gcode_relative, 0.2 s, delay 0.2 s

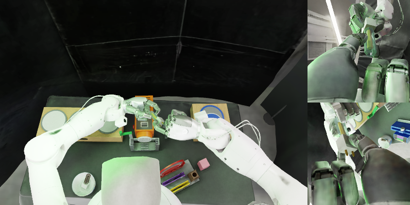R 394 -71 424, 58 62 -53, 12 -71 -70, 20, tips -45 -81 196, -44 -109 196, -26 -78 97, -6 -80 91, 13 -87 80. L 431 -45 402, -71 -63 33, 51 -77 -37, 20, tips -44 81 193, -43 109 193, -25 78 97, -4 81 92, 15 85 82. Camera 48 -43 1220, 48 0 -88, 4 -100 2

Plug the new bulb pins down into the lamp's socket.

T1 G91 G1 X-0.3 Y0.3 Z0.6 A0.2 B-0.1 C0.1 S47.3
T1 M100 (thumb) -5.8 11.1 3.3
T1 M100 (index) -4.5 -12.6 3.4
T2 G91 G1 X1.0 Y-0.7 Z-0.4 A0.2 B-0.1 C0.3 S0.0
